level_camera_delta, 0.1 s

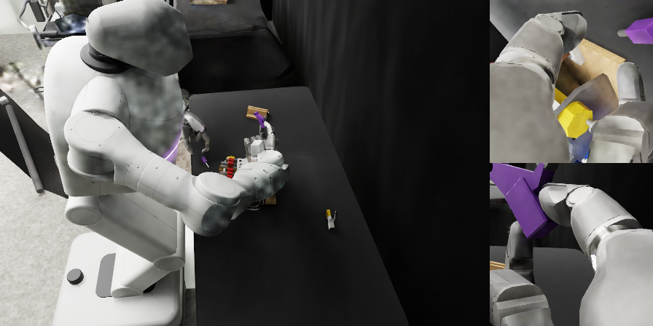R 66 802 933, -5 -48 88, 47 -79 -40, 15, tips -42 -83 194, -41 -106 195, -24 -78 97, -5 -82 91, 16 -87 80. L -186 1008 1015, 5 76 -65, 92 21 32, 34, tips -47 73 197, -45 115 197, -25 77 99, -5 79 94, 14 83 85. Camera 1058, 0 73 69, 100 0 0

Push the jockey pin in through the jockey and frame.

R505502500496497485485i500500500l500500500 L500500500500500500503t500500500i500500500
